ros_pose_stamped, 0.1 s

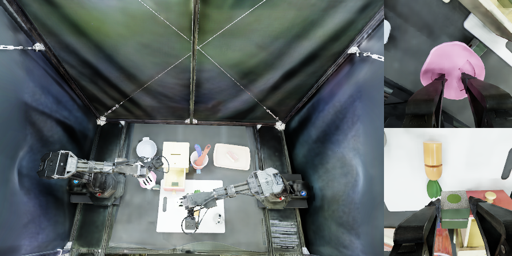R -88 -5 140, 6 0 -100, -2 100 0, 34. L 30 233 101, 6 -7 -100, -77 -64 0, 22. Camera -212 11 1236, 44 -1 -90, 2 -100 2
right_pose: {position: {x: -0.0884, y: -0.0050, z: 0.1399}, orientation: {x: -0.011, y: 1.000, z: -0.001, w: 0.029}}
right_gripper: {position: 0.0339}
left_pose: {position: {x: 0.0301, y: 0.2329, z: 0.1010}, orientation: {x: 0.903, y: -0.426, z: 0.042, w: 0.019}}
left_gripper: {position: 0.0218}

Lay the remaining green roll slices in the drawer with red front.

right_pose: {position: {x: -0.0613, y: 0.0173, z: 0.1513}, orientation: {x: -0.007, y: 1.000, z: 0.003, w: 0.022}}
right_gripper: {position: 0.0216}
left_pose: {position: {x: 0.0690, y: 0.2463, z: 0.1025}, orientation: {x: 0.922, y: -0.386, z: 0.037, w: 0.011}}
left_gripper: {position: 0.0107}
